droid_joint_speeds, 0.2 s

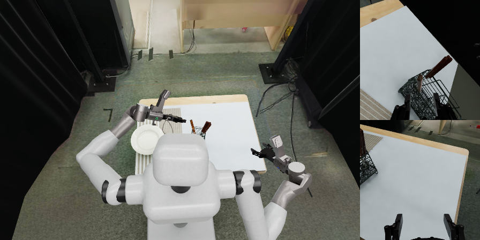R joints -42 16 61 -117 9 24 73, 253 -446 190, 74 31 -59, 38 -93 -2, 70. L joints -51 38 61 -94 -90 51 -8, 436 -36 220, 9 -84 -54, -67 -45 59, 39. Camera -181 12 1289, 50 -3 -87, -6 -100 0

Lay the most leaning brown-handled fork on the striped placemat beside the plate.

[0.00, 0.00, 0.00, 0.00, 0.00, 0.00, 0.00, 0.00, -0.02, 0.00, 0.09, 0.14, 0.20, -0.05, -0.37, 0.44]
